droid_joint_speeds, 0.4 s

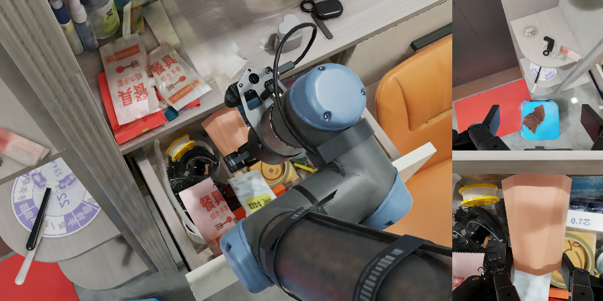R joints -65 -131 -111 -12 97 2, 614 -118 132, 20 23 -95, 42 -90 -13, 52. L joints -44 -53 -110 -84 70 40, 373 370 644, 50 3 -86, 3 -100 -2, 88. Camera 304 -33 891, 40 -6 -92, -15 -99 0

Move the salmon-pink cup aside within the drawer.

[0.00, 0.03, 0.00, -0.05, -0.02, -0.01, 0.86, 0.00, 0.00, 0.00, 0.00, 0.00, 0.00, 0.00]
